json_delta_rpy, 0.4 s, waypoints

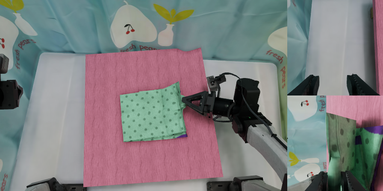R 288 -137 152, 28 92 -26, 2 -28 -96, 12. L 277 359 297, 45 1 -89, 1 -100 -1, 28. Camera 50 0 881, 34 1 -94, -2 -100 -1

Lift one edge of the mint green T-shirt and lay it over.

{"right": {"position": {"x": -3.6, "y": 0.3, "z": -6.0}, "rotation": {"roll": 0.8, "pitch": 1.4, "yaw": 0.6}, "grip": 0.00}, "left": {"position": {"x": 0.0, "y": -0.1, "z": -0.3}, "rotation": {"roll": -0.2, "pitch": -0.2, "yaw": -0.5}}}
